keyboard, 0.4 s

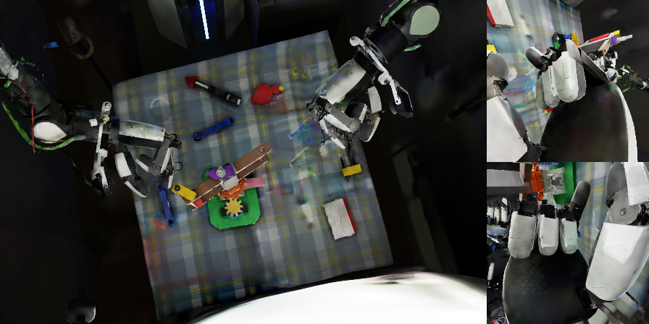R -174 1055 163, 16 87 -47, -95 1 -30, 27, tips 39 102 72, 40 49 77, 22 77 8, 37 76 -6, 51 75 -20. L 204 966 240, 8 90 -42, -93 -9 -37, 25, tips 45 -95 68, 42 -43 69, 27 -70 9, 41 -69 -5, 55 -66 -17. Camera 1104, 0 98 20, 100 0 0

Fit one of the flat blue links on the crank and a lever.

R> z7 L> d10 f38 w15 i5 e4 l1 z7
